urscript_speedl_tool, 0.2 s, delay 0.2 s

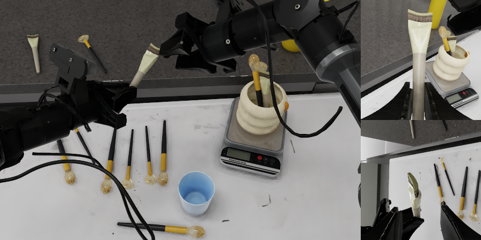R -11 405 432, -78 56 28, 61 79 10, 38. L -96 457 395, 68 35 65, 73 -17 -67, 11. Camera 717, 0 81 59, 100 0 0

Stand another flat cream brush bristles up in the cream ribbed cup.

speedl(in_tool([0.000, 0.001, -0.002, 0.00, 0.00, 0.00]), a=5) # right
rq_move(158) # right
speedl(in_tool([-0.002, 0.002, -0.002, 0.00, -0.01, 0.00]), a=5) # left
rq_move(255) # left
